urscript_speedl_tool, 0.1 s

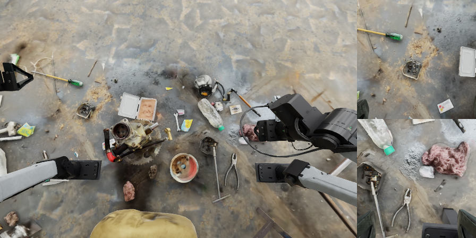R 321 556 96, -3 98 18, 100 1 8, 76. L -476 410 222, 1 88 47, 100 0 -2, 98. Camera 850, 1 97 24, 100 -1 0

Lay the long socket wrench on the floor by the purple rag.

speedl(in_tool([-0.187, -0.174, 0.127, 0.06, -0.12, -0.10]), a=5) # right
rq_move(75) # right
speedl(in_tool([0.000, 0.000, 0.000, 0.00, 0.00, 0.00]), a=5) # left
rq_move(0) # left
